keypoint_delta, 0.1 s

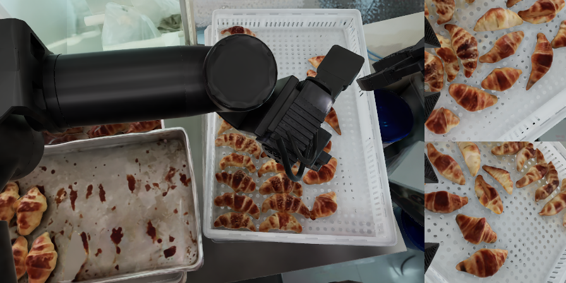R 333 562 365, -42 89 19, 71 19 68, 63. L 164 562 191, 27 95 15, 78 -12 -62, 48. Camera 921, 0 93 36, 100 0 0

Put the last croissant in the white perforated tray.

done
